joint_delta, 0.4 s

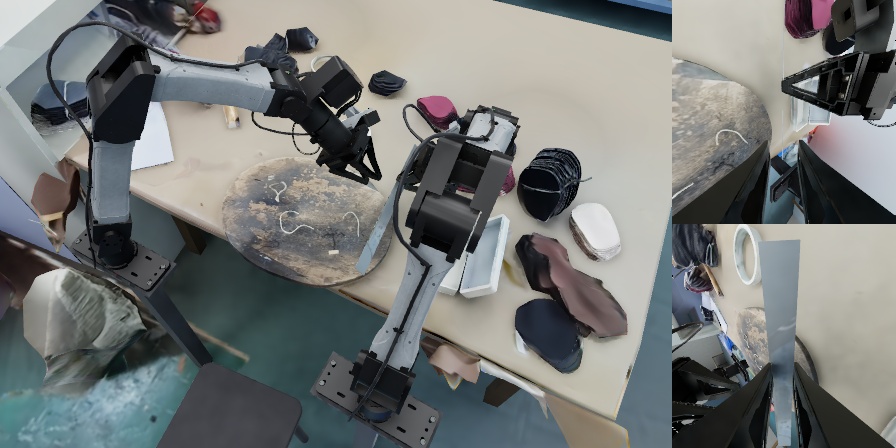R joints 3 124 94 -64 -45 -5, 392 -143 85, -8 70 -71, 7 -70 -71, 24. L joints -38 113 85 -28 30 -54, 335 -87 130, 8 -69 -72, 9 -71 70, 30. Camera -193 -319 869, 46 27 -85, 49 -87 -1

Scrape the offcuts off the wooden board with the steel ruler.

R500500500500500500484 L453567504578471462499
